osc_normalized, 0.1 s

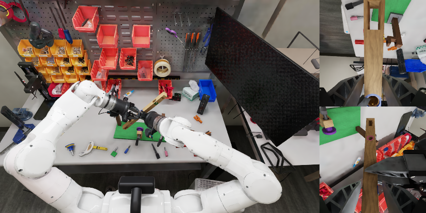R 420 7 352, 65 54 -54, -9 76 65, 31. L 429 24 333, 9 -76 -64, 99 12 -1, 22. Camera -81 -61 1046, 62 -2 -78, 0 -100 3

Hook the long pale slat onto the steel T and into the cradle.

[0.013, 0.013, -0.008, 0.000, 0.000, 0.000, 0.22, 0.000, 0.000, 0.000, 0.000, 0.000, 0.000, 1.00]
